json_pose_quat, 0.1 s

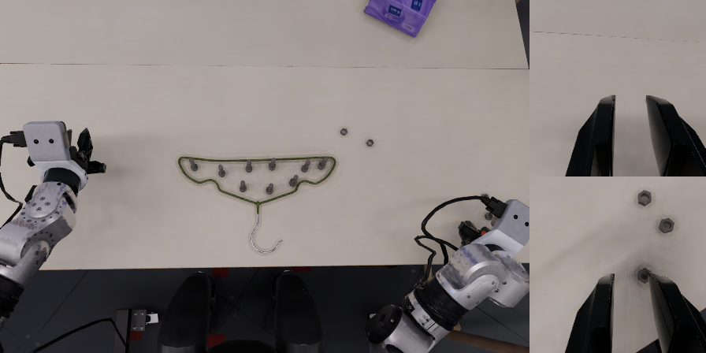R 293 -355 47, 55 -20 -81, -39 -92 -3, 24. L 339 334 94, 85 21 -48, 24 -97 0, 22. Camera 151 24 719, 26 -1 -97, 15 -99 5
{"right": {"position": [0.293, -0.355, 0.047], "rotation": [0.046, 0.932, -0.193, 0.302], "gripper": 0.024}, "left": {"position": [0.339, 0.334, 0.094], "rotation": [0.062, -0.855, -0.106, -0.504], "gripper": 0.022}}

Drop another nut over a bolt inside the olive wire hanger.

{"right": {"position": [0.290, -0.365, 0.044], "rotation": [0.058, 0.932, -0.202, 0.295], "gripper": 0.025}}
